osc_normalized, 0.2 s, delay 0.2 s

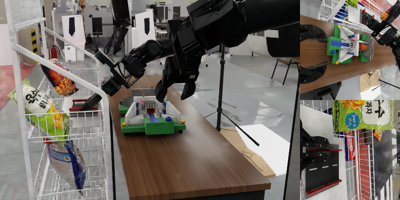R 701 -157 50, 76 -8 -64, -10 -100 0, 5. L 438 152 162, -1 -65 -76, -100 1 0, 56. Camera 698 1046 438, -20 -94 -29, -98 21 0

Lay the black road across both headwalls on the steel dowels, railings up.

[-0.061, 0.035, 0.246, 0.000, 0.000, 0.000, 1.00, 0.000, 0.000, 0.000, 0.000, 0.000, 0.000, -0.22]
